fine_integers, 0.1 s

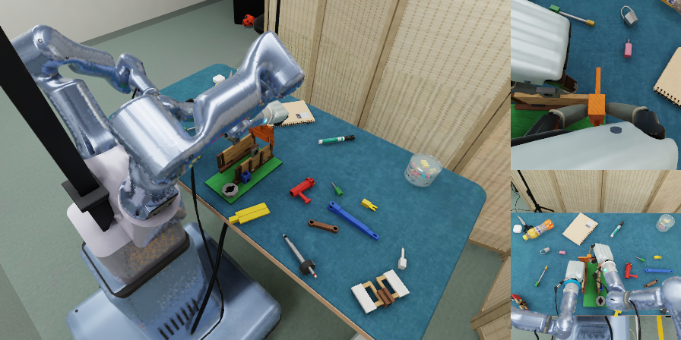R 466 21 167, -1 64 -77, 100 2 1, 17, tips -6 77 132, -4 118 139, -12 86 85, -30 85 81, -49 91 78. L 388 59 111, 0 -16 -99, 100 0 0, 30, tips -8 68 134, -6 122 142, 5 86 86, 23 87 81, 41 93 79. Camera -130 -521 780, 49 47 -73, 68 -73 0
46580,2122,16689,-17991,-18373,-6589,1664,-569,7690,13168,-400,11791,13880,-1213,8595,8515,-3006,8548,8062,-4916,9100,7793,38816,5932,11062,21352,21385,-1730,2982,-760,6849,13447,-614,12200,14180,472,8598,8564,2260,8701,8104,4117,9344,7852

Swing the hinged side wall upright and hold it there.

46351,1541,16009,-18109,-18317,-6334,0,-577,7619,13190,-397,11737,13858,-1215,8595,8523,-3007,8548,8063,-4916,9100,7794,38816,5932,11062,21344,21407,-1711,0,-781,6833,13454,-611,12155,14166,472,8598,8564,2261,8701,8107,4117,9344,7853
